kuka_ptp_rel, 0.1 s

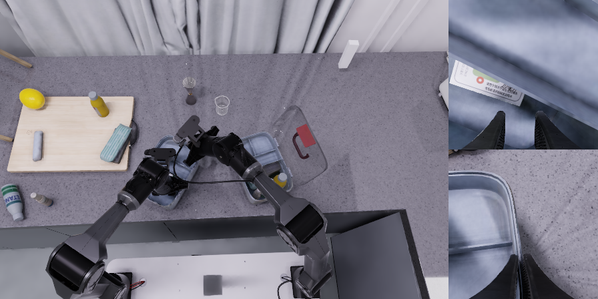R joints 38 111 -98 11 44 -20, 396 55 92, 37 49 -79, 79 -61 -1, 3. L joints -33 92 -71 2 68 -31, 269 130 43, 7 -3 -100, -6 -100 2, 23. Camera -1 0 1013, 38 -5 -92, -4 -100 4

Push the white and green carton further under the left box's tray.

R: PTP_REL {A1 0.04, A2 0.05, A3 -0.12, A4 -0.05, A5 0.06, A6 0.08}
R: GRIP(0.0)
L: PTP_REL {A1 0.30, A2 0.17, A3 0.16, A4 0.34, A5 -0.25, A6 0.21}
L: GRIP(22.4)
